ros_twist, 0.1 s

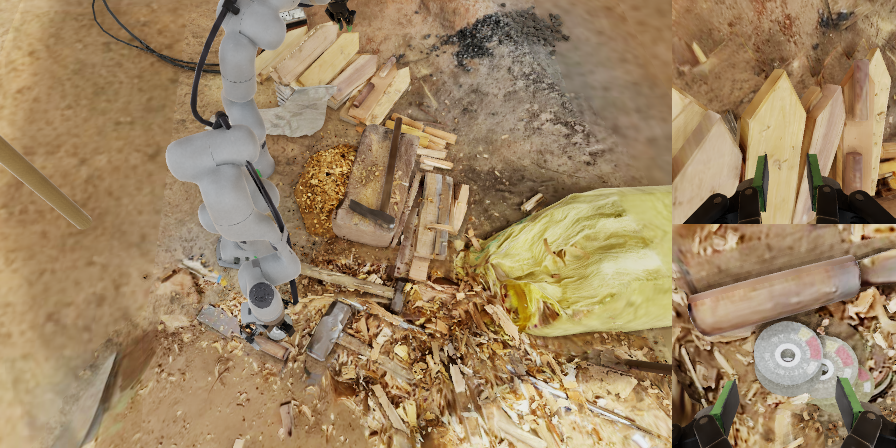R 82 -504 57, 0 1 -100, -76 65 1, 88. L 405 674 282, 29 7 -95, 81 -55 21, 37. Camera 260 -875 1524, 3 45 -89, 100 -7 0

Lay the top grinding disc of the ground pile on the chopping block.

right_twist: {linear: {x: -0.014, y: -0.011, z: -0.056}, angular: {x: 0.03, y: 0.02, z: 0.01}}
right_gripper: {position: 0.088}
left_twist: {linear: {x: 0.000, y: 0.000, z: 0.000}, angular: {x: 0.00, y: 0.00, z: 0.00}}
left_gripper: {position: 0.036}
